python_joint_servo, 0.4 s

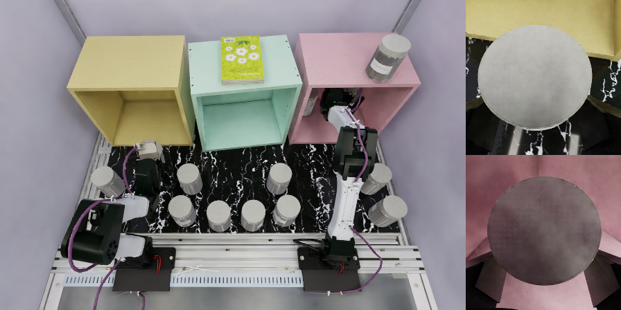R joints -5 135 105 -3 41 20, 600 -456 93, 58 -70 -42, -76 -65 3, 81. L joints -9 78 14 44 -18 -5, 345 306 75, 93 17 -32, 17 -98 -2, 80. Camera -144 4 974, 49 1 -87, 0 -100 -1
right.servo_j([-0.084, 2.363, 1.832, -0.060, 0.711, 0.354])
right.gripper.move(0.081)
left.servo_j([-0.164, 1.369, 0.251, 0.772, -0.321, -0.092])
left.gripper.move(0.080)

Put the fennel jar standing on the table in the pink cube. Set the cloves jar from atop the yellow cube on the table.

right.servo_j([-0.126, 2.478, 2.028, -0.130, 0.667, 0.323])
right.gripper.move(0.049)
left.servo_j([-0.164, 1.462, 0.226, 0.939, -0.321, -0.094])
left.gripper.move(0.049)
